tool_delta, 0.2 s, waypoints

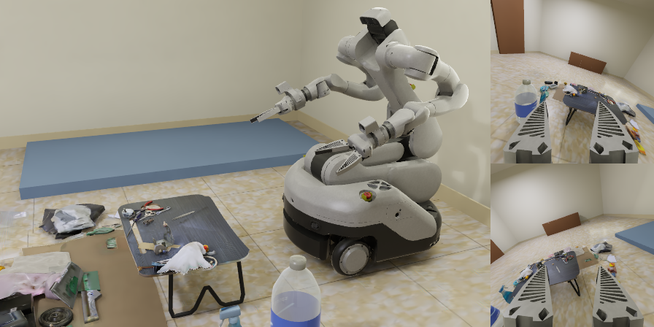R 47 561 2095, -87 37 -32, -22 29 93, 119. L 288 585 1617, -87 34 -36, -45 -28 85, 119. Base. Camera 872, 0 34 94, 100 0 0

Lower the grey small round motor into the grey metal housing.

B510501500
